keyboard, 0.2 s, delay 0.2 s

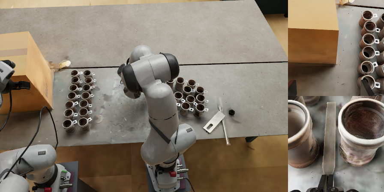R 65 1178 766, 57 82 4, 7 1 -100, 6. L -606 810 557, -6 89 46, 99 -1 15, 88. Camera 1193, 0 84 54, 100 0 0

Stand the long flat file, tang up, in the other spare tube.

R> a28 r6 s1 x6
